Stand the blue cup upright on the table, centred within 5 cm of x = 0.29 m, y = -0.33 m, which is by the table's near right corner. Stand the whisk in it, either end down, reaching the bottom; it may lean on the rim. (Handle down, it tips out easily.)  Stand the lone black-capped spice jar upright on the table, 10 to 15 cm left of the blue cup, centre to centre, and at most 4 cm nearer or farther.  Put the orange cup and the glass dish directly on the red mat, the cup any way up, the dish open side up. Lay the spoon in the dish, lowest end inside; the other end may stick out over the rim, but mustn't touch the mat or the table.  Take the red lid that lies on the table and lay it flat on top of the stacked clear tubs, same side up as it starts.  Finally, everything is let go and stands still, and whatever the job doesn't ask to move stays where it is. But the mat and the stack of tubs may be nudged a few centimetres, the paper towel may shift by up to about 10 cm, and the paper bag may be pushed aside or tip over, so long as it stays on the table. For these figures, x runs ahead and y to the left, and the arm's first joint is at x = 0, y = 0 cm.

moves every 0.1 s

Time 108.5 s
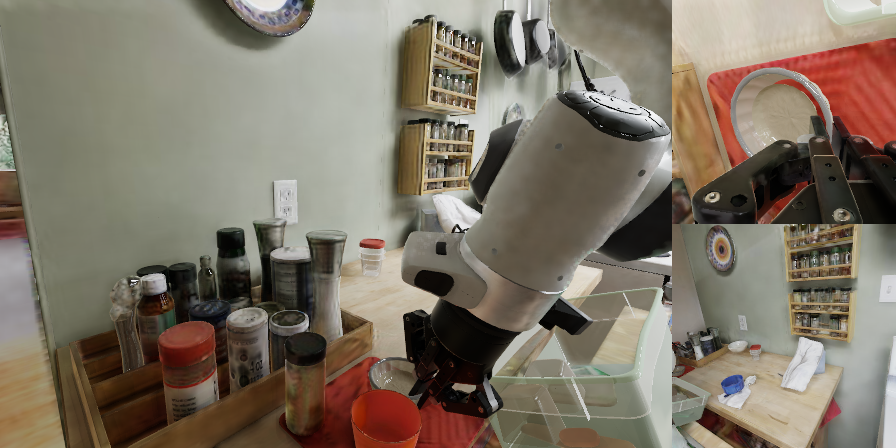C511 R524573340479591536545542421010e606431364

R499495504503500501490
R499495504503500501490
R499495504503499501490
R499494504503499501490
R499494504503499501490
R499495504
R499494504
R499494504
R499494504
R499494504
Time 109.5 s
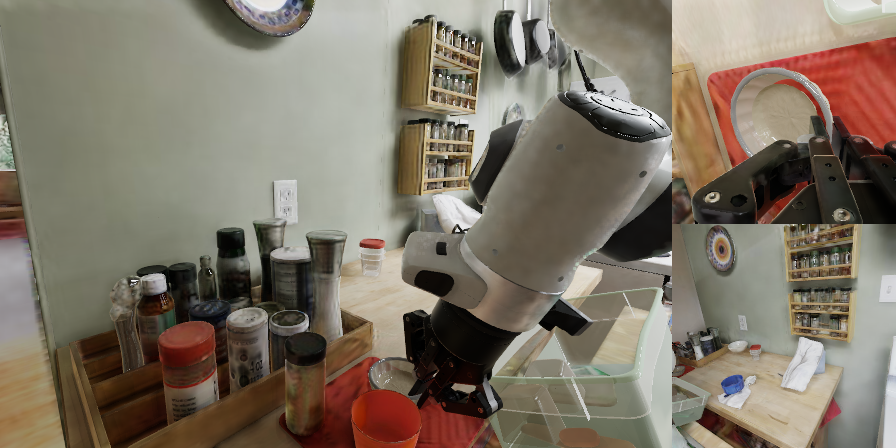C511 R524573340479591536545542421010e606431364

R499494504
R499494504
R499494504
R499494504503500501516
R499494504502500501516
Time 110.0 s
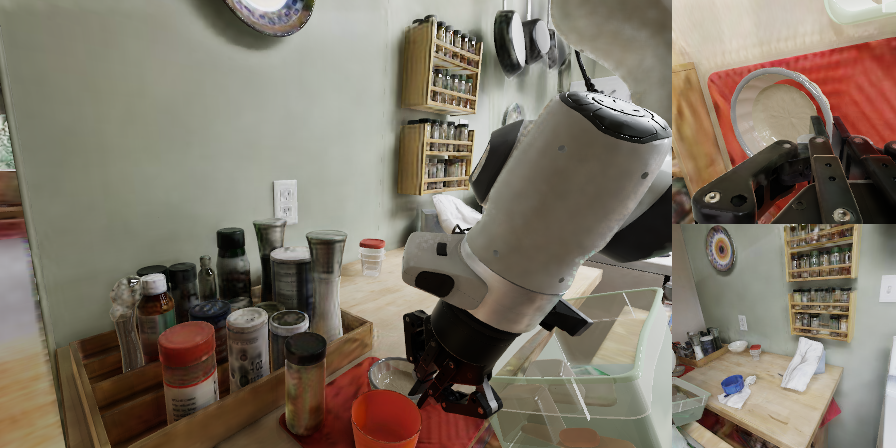C511 R524573340478591536545542422014e606431364

R499494504502500500516
R500495504502500500507
R501495503
R502495502
R502495502
R502495502
R502495502
R502495502
R502495502
R504488499
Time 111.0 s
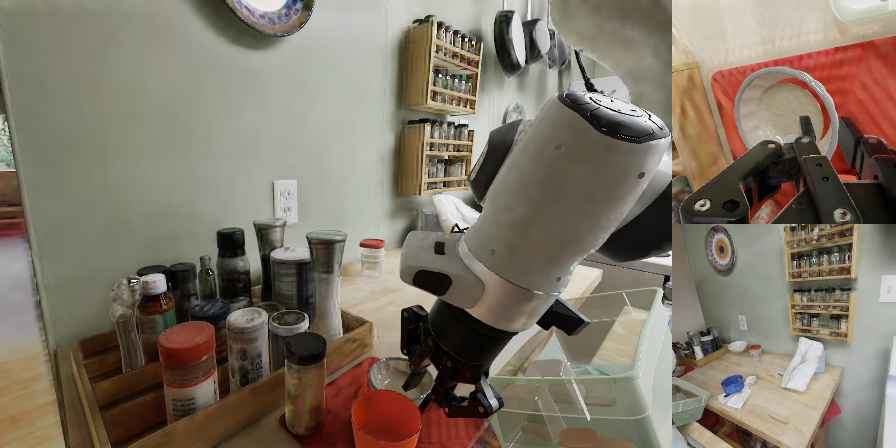C511 R523573340478590537545543422026e606431364

R506481497
R508469491500503500500
R512459487499506499500
R511454486496512499500
R509452487494518500500
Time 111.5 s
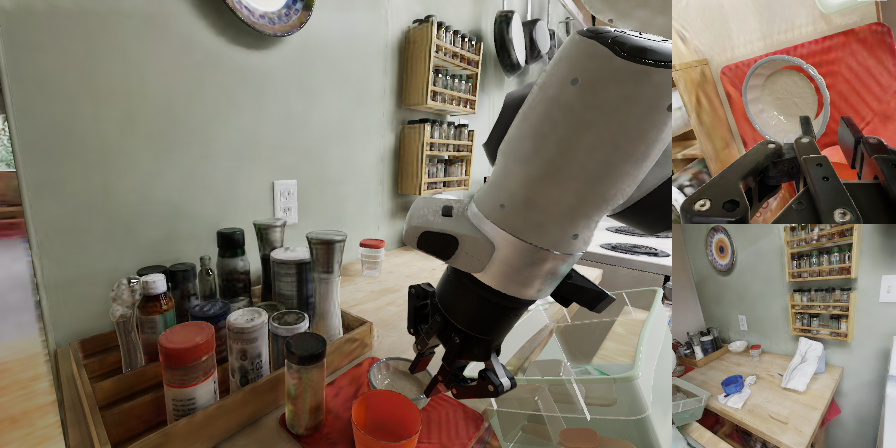C511 R524563336480591536538541417026e612428362

R502457491492522500500
R497462494491523499500
R491469497490525499500
R486474499489526499500
R480479500489527499540
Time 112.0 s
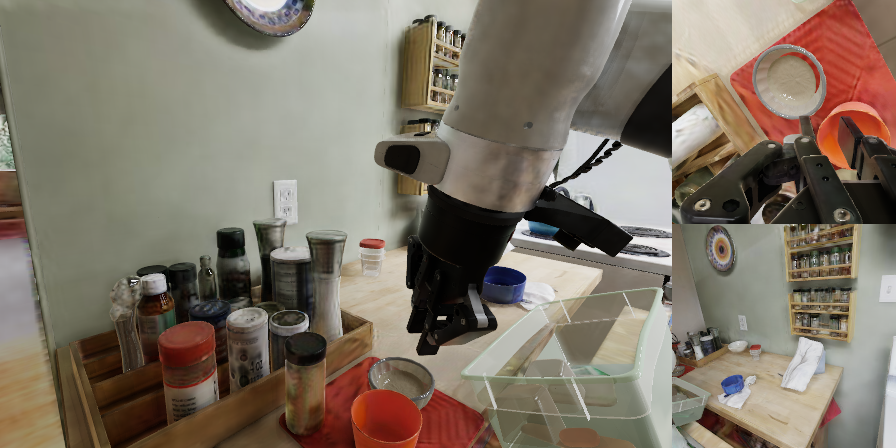C511 R521549333489595530511531406027e617425362

R477481501489527499540
R471484501489527499540
R467488501488528499540
R461490502488527498535
R457492503488526498526
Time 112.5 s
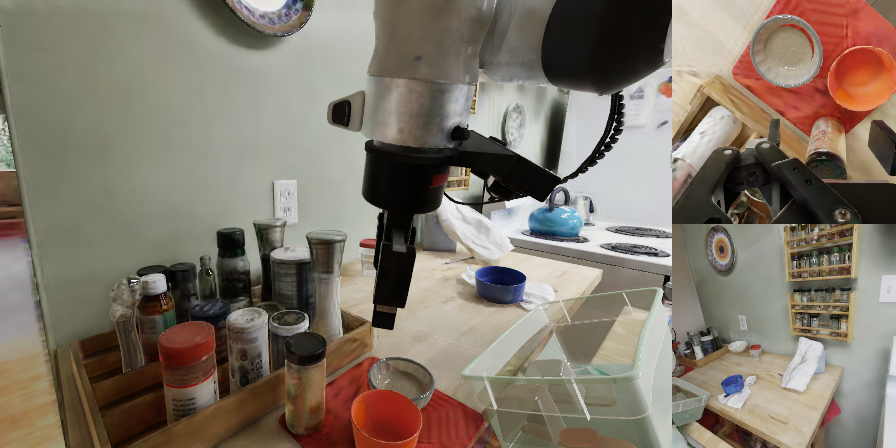C511 R509541335494598521480519404072e614427364

R465496501490520497516
R466499500490519497506
R469500499491519497500
R471500499491518498500
R474502499491518498500
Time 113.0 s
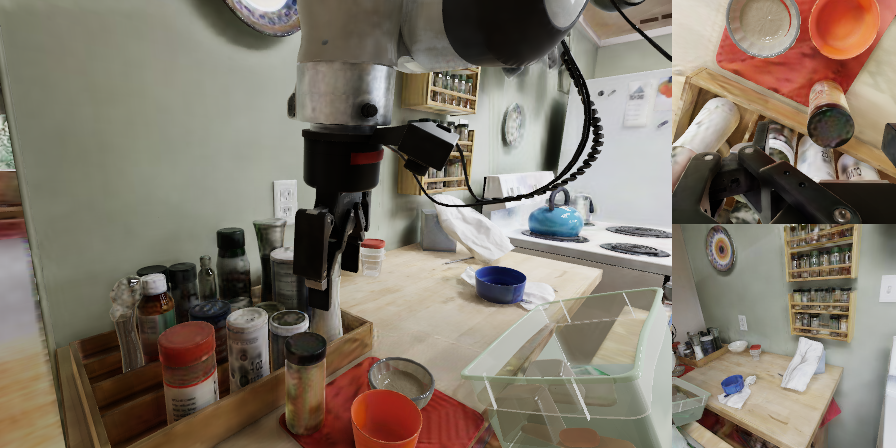C511 R497538337497599513460510409083e605432366

R478504499491517498500
R482505499492516497500
R486505499493514497500
R490504498494511497500
R492506498494511498500
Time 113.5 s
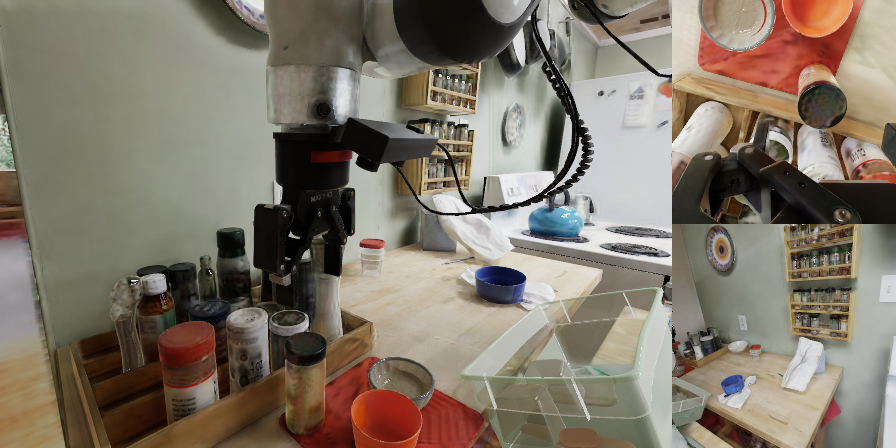C511 R492539337498600507447505415083e601435367

R494508498494512498500
R495509499493512498500
R495510499493511498500
R495508499494509499500
R495506499495506500500
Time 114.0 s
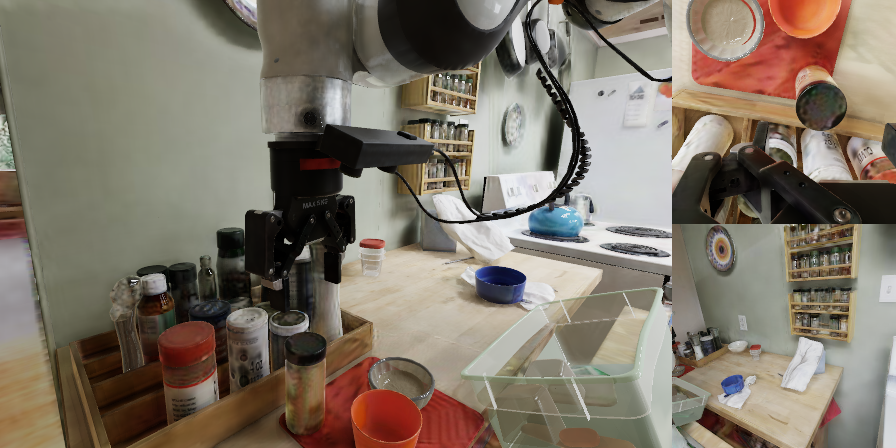C511 R491541337500600503439503421083e599436368

R495504498496505500500
R496503497496504500500
R497502497496503500500
R497503497496503499500
R497503498496503499500
R497503498496503499500
R497503498497503499500
R497503498497503499500
R497503498497503499500
R498503498497503499500
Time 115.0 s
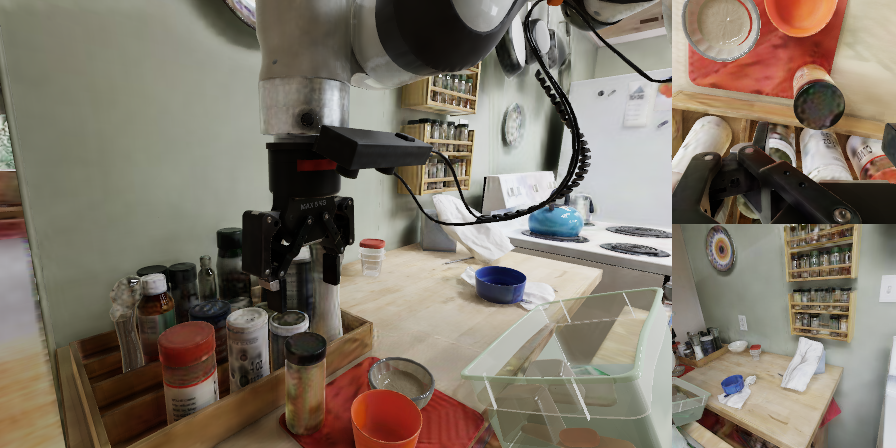C511 R490541337500600503438502422083e599437368

R498503498497503499500
R498502498497502499500
R498502499497502500500
R499501499497502500500
R499501499497502500500
R499501499497502500500
R499501499
R499501499
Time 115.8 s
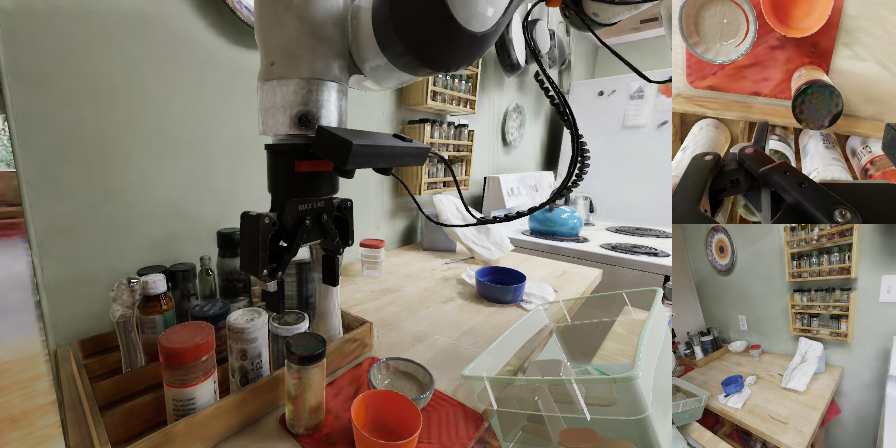C511 R490542337500600501437501423083e598437369

hold
R500502498
R500502498
R501501498
R501501498
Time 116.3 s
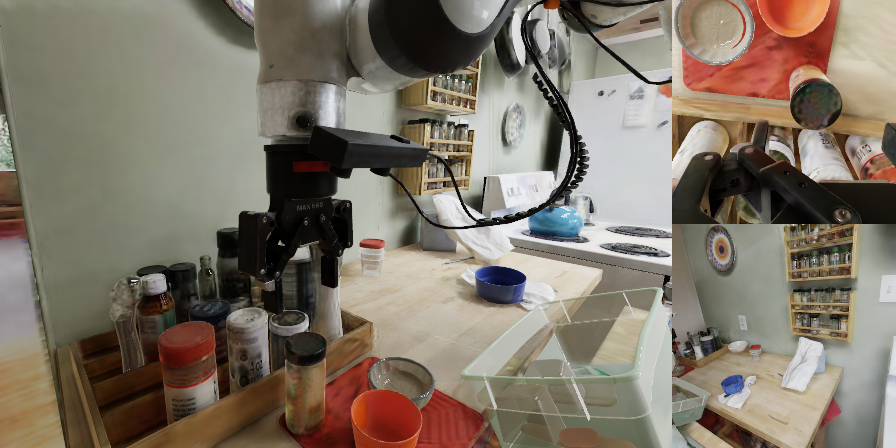C511 R490542337500600500436500423083e598437369

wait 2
R501507499
R501513499
R501524499
R501532500
R502535501
R501533503
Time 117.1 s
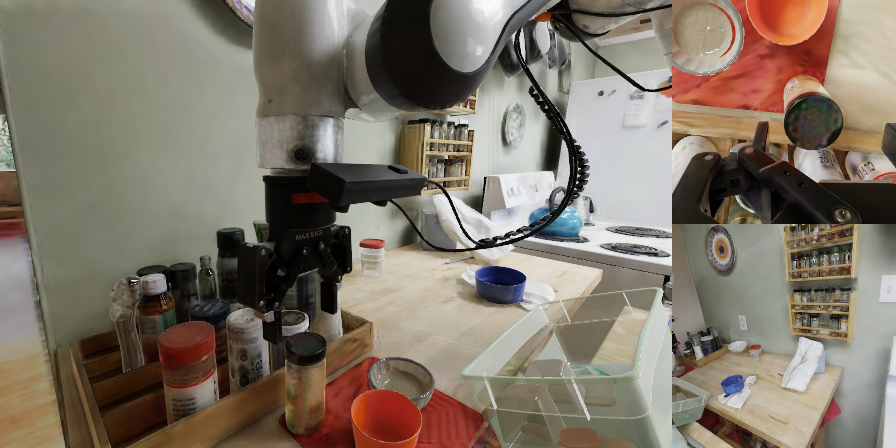C511 R490551335501600497436498423083e595440370

R501524505503499500500
R500519506504499501500
R500515506504499501500
R500514506504499501500
R501513505504499501500
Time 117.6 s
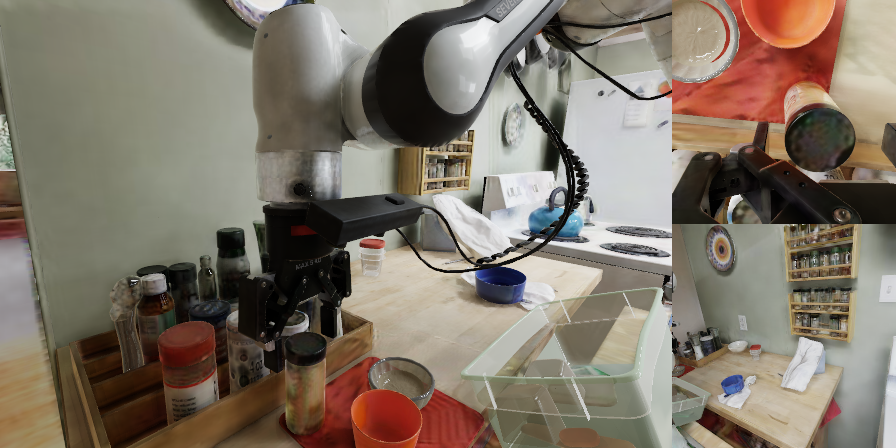C511 R490558335502600496436498423083e592443370

R501511505504499501500
R501510505504499502500
R501510505504499502500
R501511506505499501500
R501509506505499501500
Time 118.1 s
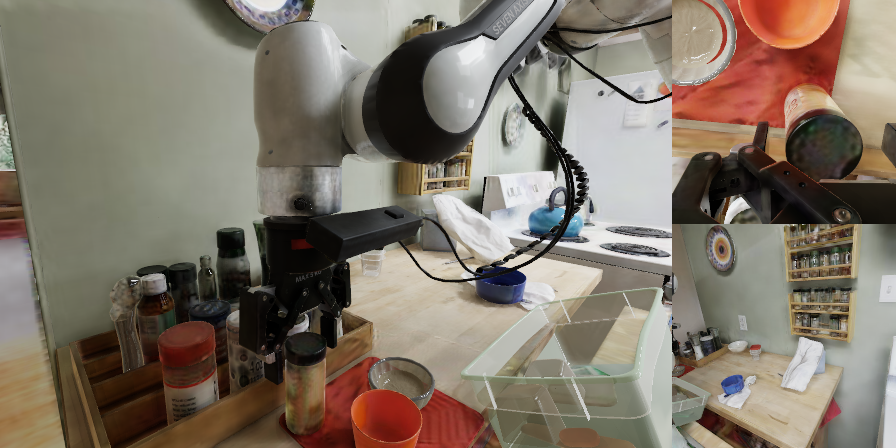C511 R490561335502600496436498423083e591444371

R501507505505499501500
R500504504504499501500
R500502504504499502500
R500502504504499502500
R501502504504499501500
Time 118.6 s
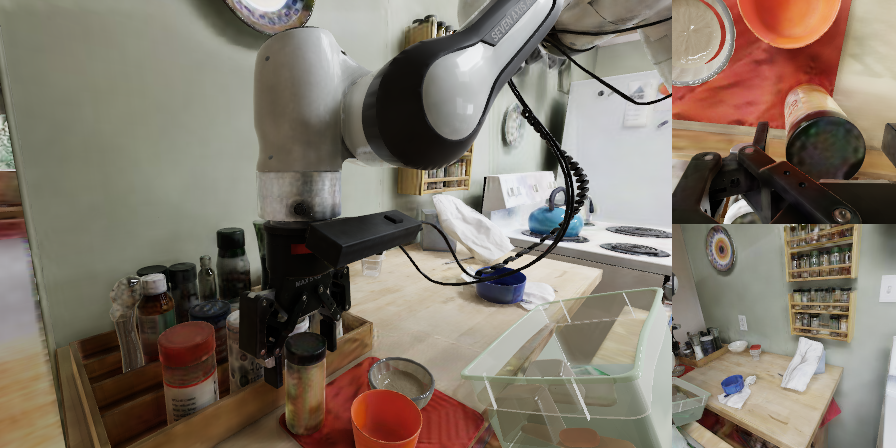C511 R489562335501600496436498423083e591445371

R501502505504499501500
R502502505504499501500
R502502505504499501500
R502502505504499501500
R502502505504499501500
R502502505504499501460
R501501504504500501460
R501500502503500501460
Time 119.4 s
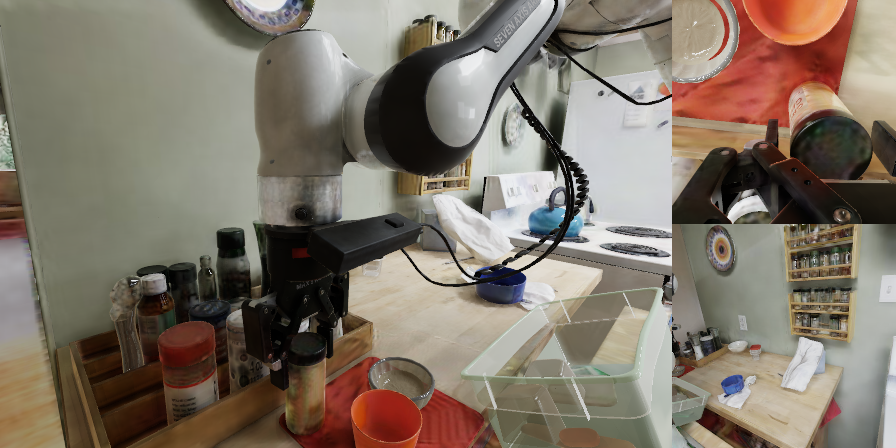C511 R489563336501600498436499423065e591445370

R501499501502500501460
R501498501501500501460
R501498502501500500460
R501498502501500500460
R501498502501500500460
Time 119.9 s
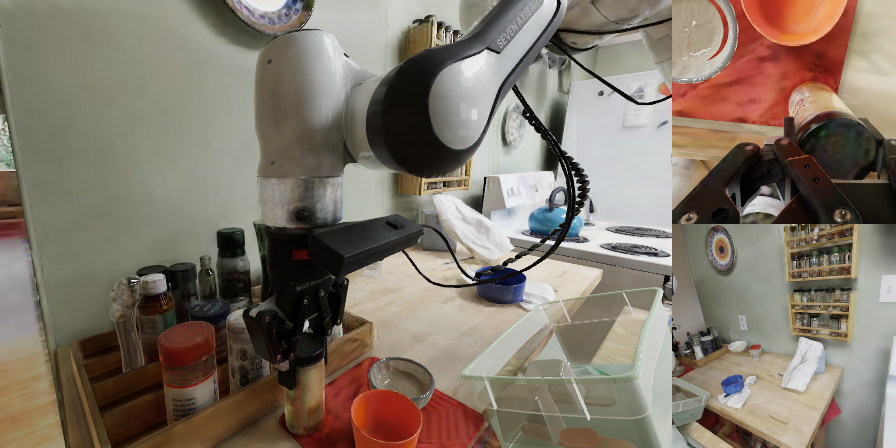C511 R489563336501600499436500423048e591445370

R501498502501500500460
R501498502
R501498502
R501498502
R501498502
R501498502
R502498502
R502498502
R502498501
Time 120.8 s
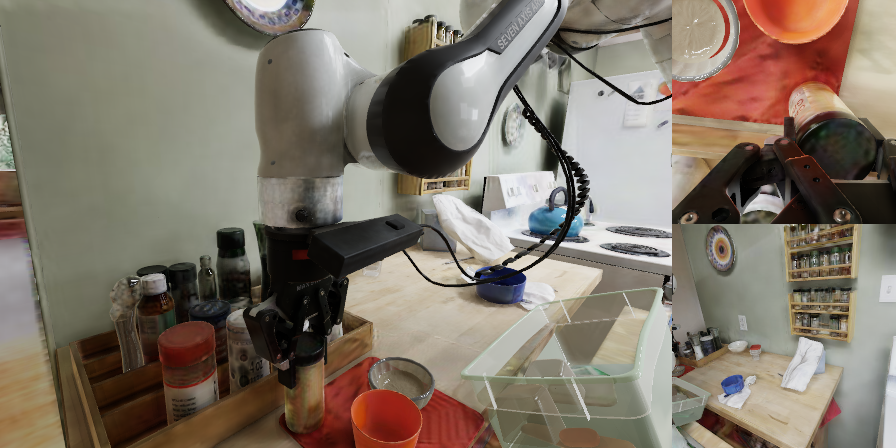C511 R489563336500600500436500423048e591444370

R502498500
R502498500
R502498499
R501498499
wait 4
R501492499
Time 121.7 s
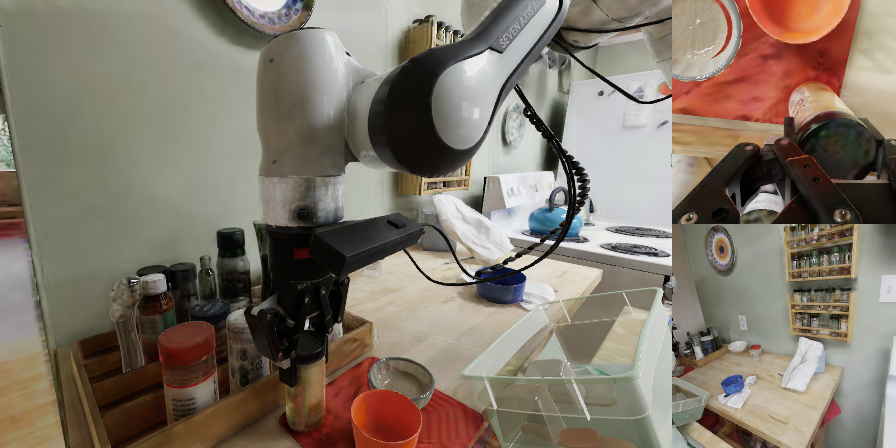C511 R490562337500600500436500423048e592444369

R501486499
R501465500
R502446500
R505431502499502499490
R508422505498502499490
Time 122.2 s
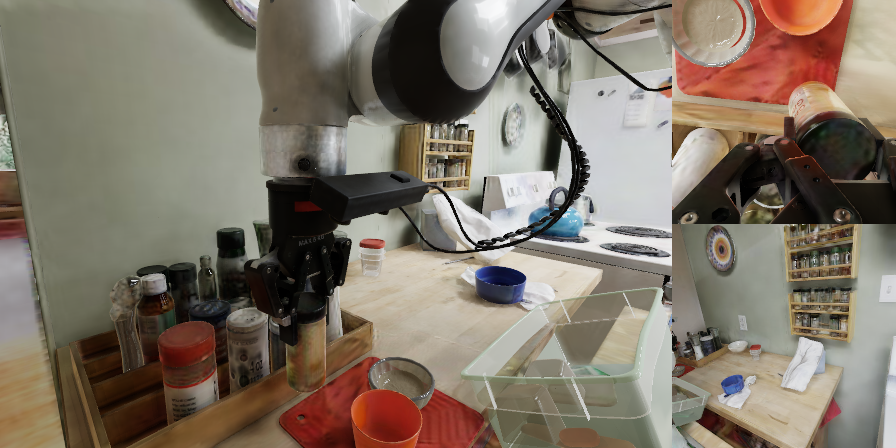C511 R490548338500600503435502424048e597439369

R512428510497502499490
R515437515496502499490
R520448523496501499490
R526456529496501498490
R531468533496500498490
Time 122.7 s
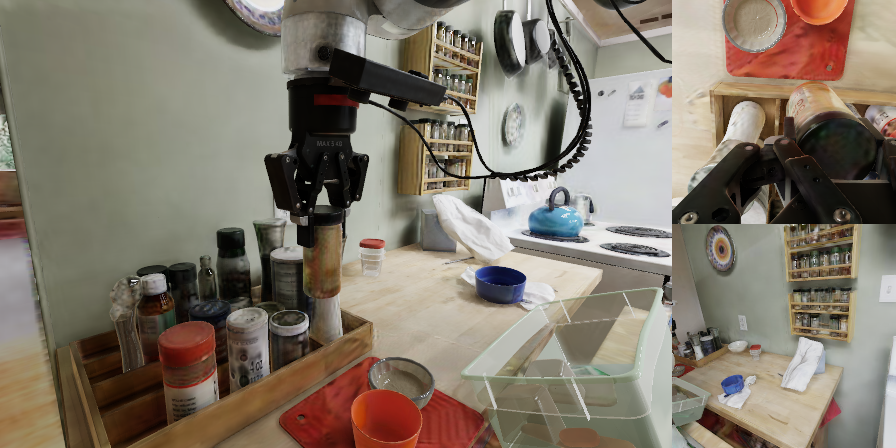C511 R495524347499600503431502428048e609429369

R533476533496500498490
R534482533496500499490
R528488525496499499490
R528492526497499500490
R528496528497499500490
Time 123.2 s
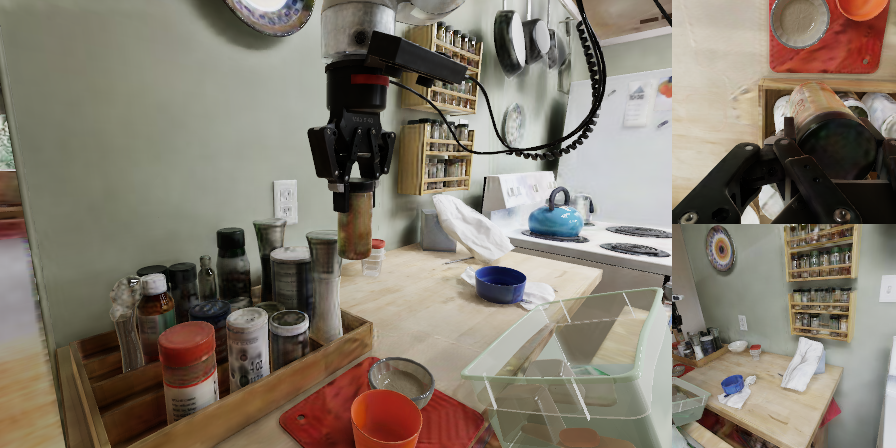C511 R506518359501600503428502430048e621423369

R529497532497500500490
R522498525497499501490
R521500526496499501490
R522502527496499502490
R515503520496498502490
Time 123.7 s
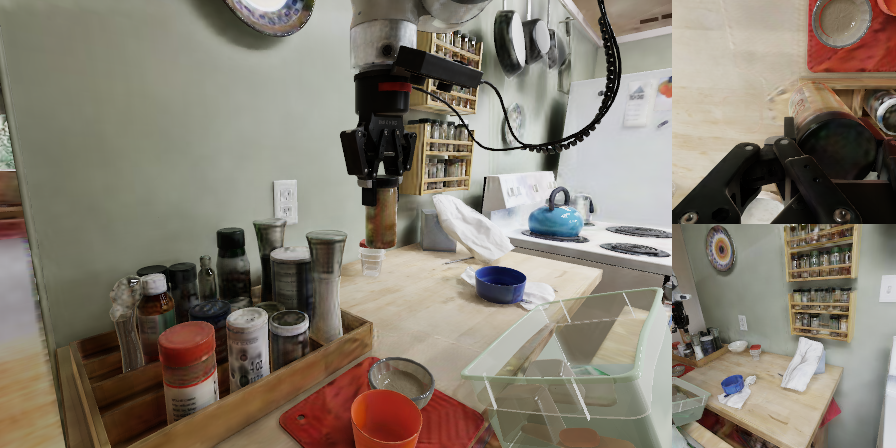C511 R516518371503600503426504432048e630420368

R517505523497498503490
R519506526497499503490
R515505520497498502490
R517506524497499502490
R519506526497499503490
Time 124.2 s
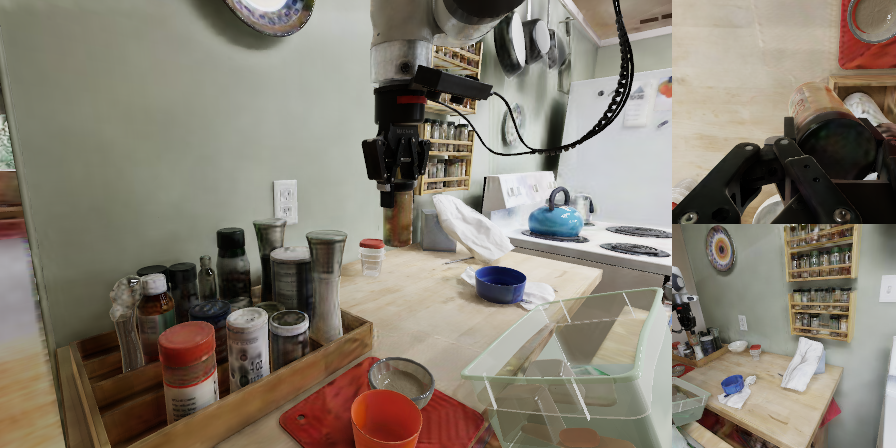C511 R524520381503600502425504434048e636419367

R514505520497498503490
R517505523497498503490
R519506525497499503490
R514505519497499503490
R517505523498499503490
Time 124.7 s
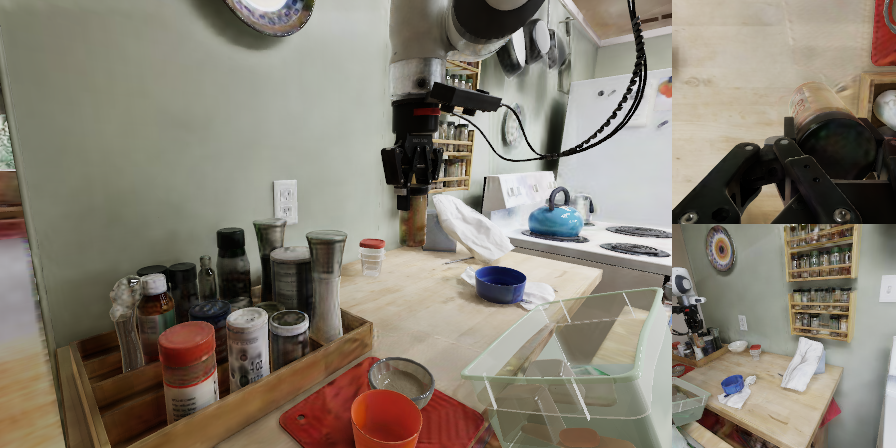C511 R533522390503600502424503436048e642418366

R520506525498499503490
R515504519498498503490
R518505522498498503490
R520506524498499503490
R515504519498499503490
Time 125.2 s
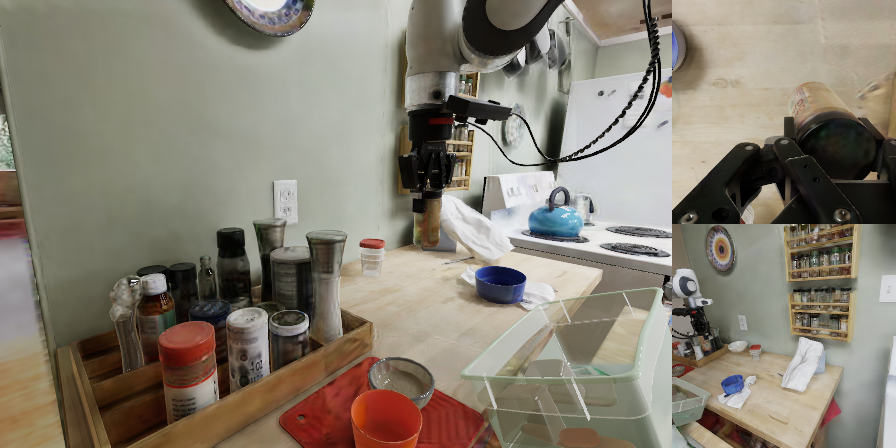C511 R542525399503600502422504437048e647417364

R518505522498499503490
R521505524498499504490
R515504519498498504490
R519505521498498504490
R522505523498499503490
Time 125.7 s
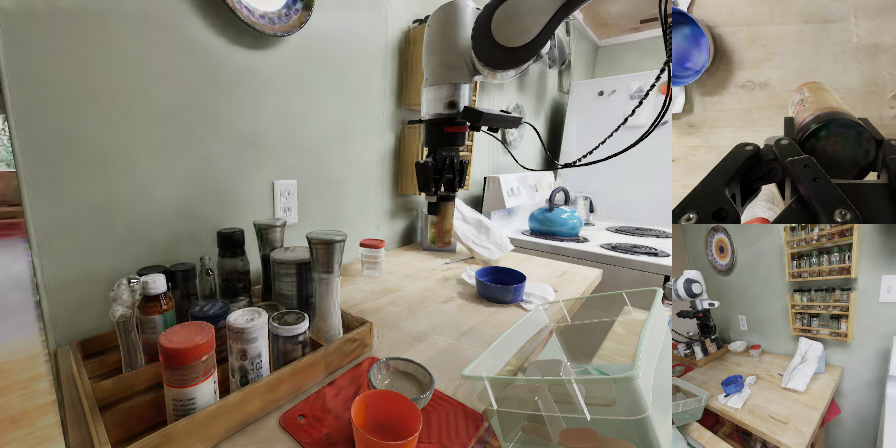C511 R551527407503600501421503439048e652417363

R516504518498499503490
R519505521499499503490
R522505523499499503490
R516504519499498503490
R520504522499498503490
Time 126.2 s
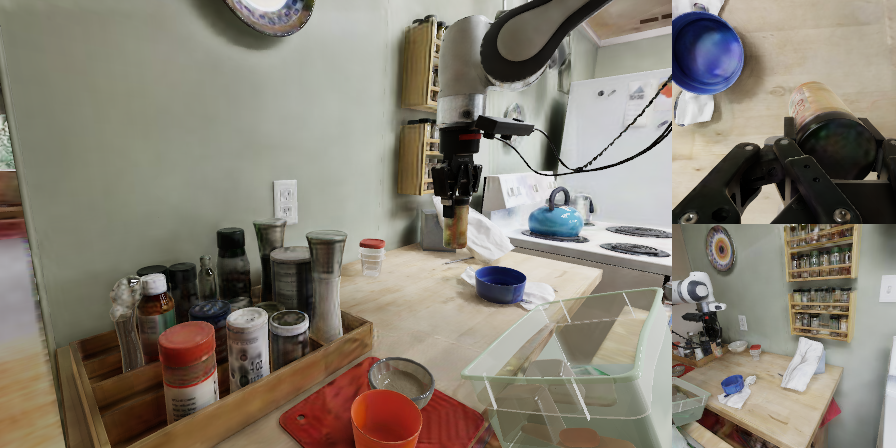C511 R561530414503600500420502440048e656417361

R524505524500499503490
R518503520500499503490
R522504523501499503490
R526504525501498503490
R520503522501498503490
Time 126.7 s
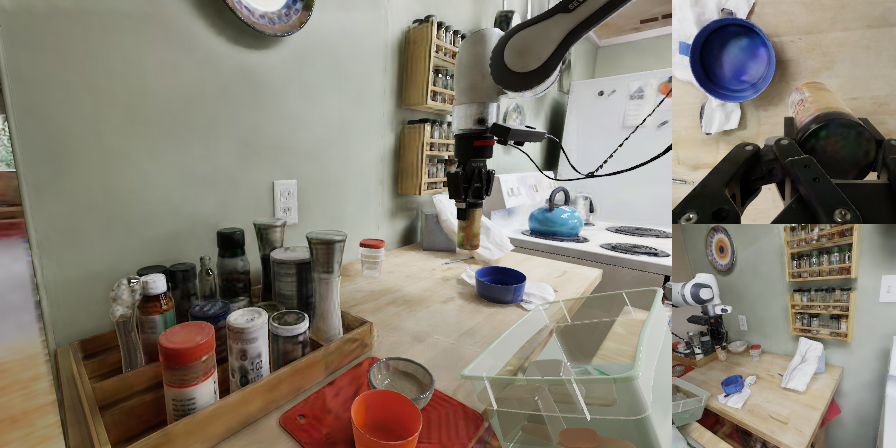C511 R571532420502600498418501442048e660418359

R525504524502498502490
R528504526502498502490
R522503523502498502490
R526503525502498502490
R530504526502498502490
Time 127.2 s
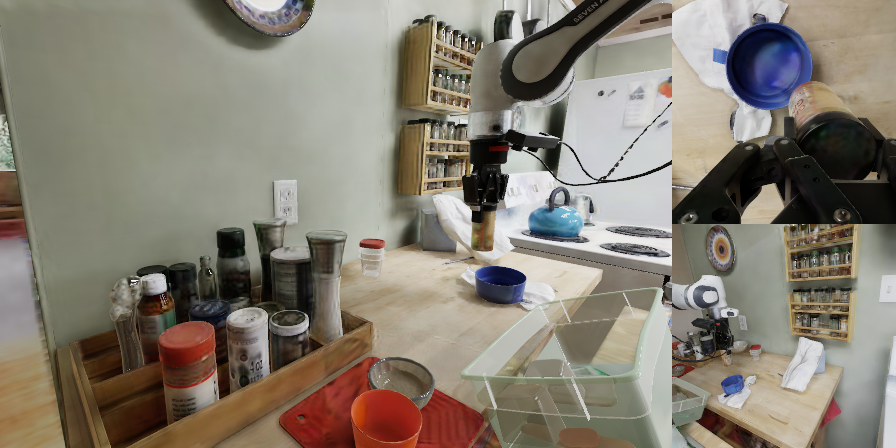C511 R581534427502600497417500444048e663418357

R524503523503498502490
R528503524503498502490
R531503525503498501490
R525502522503498501490
R529503524502498501490
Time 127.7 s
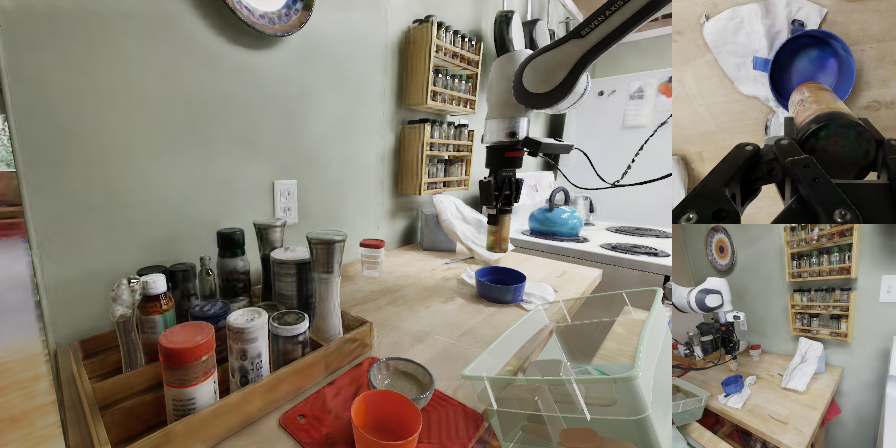C511 R593537432501600498416500445048e666419355

R532504525502498501490
R526502523503498501490
R530503524503498502490
R533503525503498502490
R528502522503498501490
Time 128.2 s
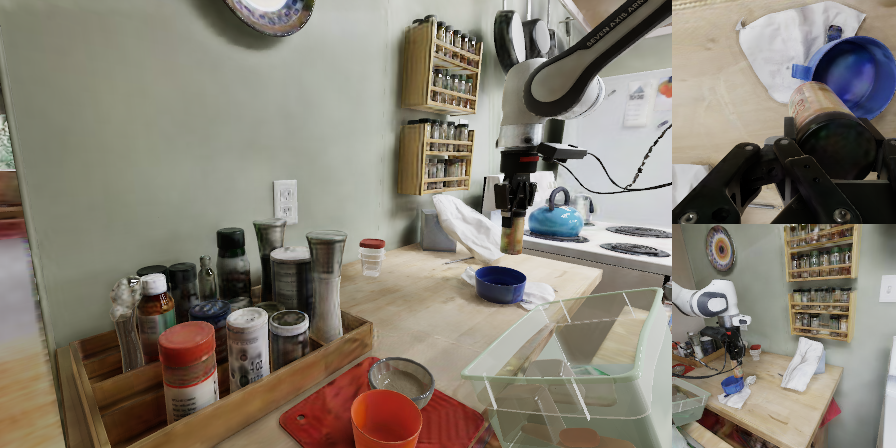C511 R604539437501600497415499447048e668420354

R532502524503498501490
R535503526503498501490
R528502523503498501490
R532503524503498501490
R535504526503498501490
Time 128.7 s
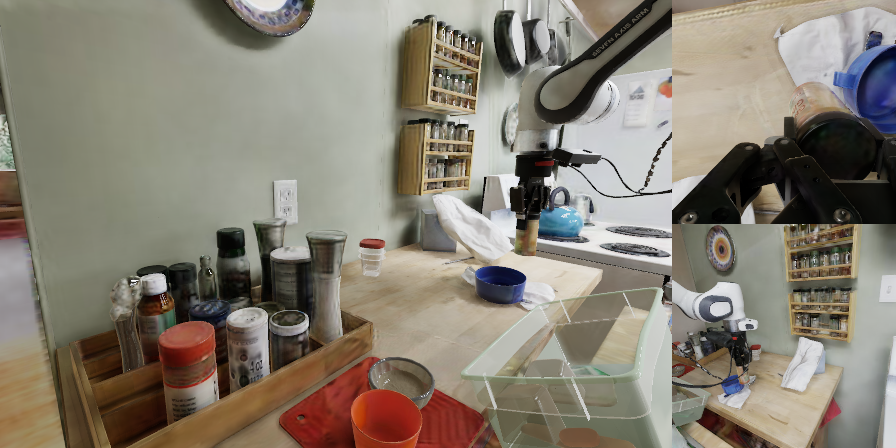C511 R616542442500600498415499448048e669420353

R530503523503498500490
R533505525
R536507527502498500490
R530506525
R534511527502499500490
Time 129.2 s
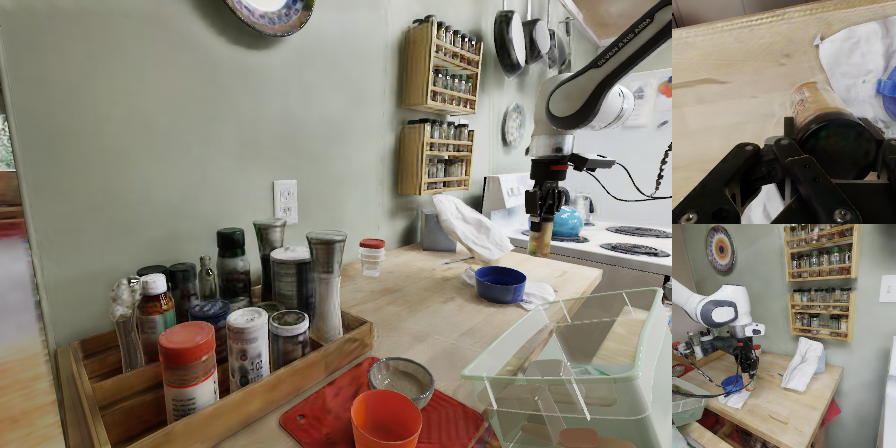C511 R627544447499600498414498449048e669420353

R537514528
R533514526502498499490
R533520525
R529523524502499498490
R527525523502499498490
